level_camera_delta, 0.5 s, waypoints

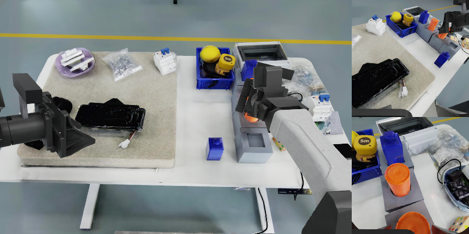R 253 574 419, 27 66 70, 93 -1 -36, 68. L -225 469 271, 71 48 52, 68 -24 -69, 74. Camera 687, 0 82 57, 100 0 0

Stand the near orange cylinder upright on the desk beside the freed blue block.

R501499505501500500432 L500500500500500500501
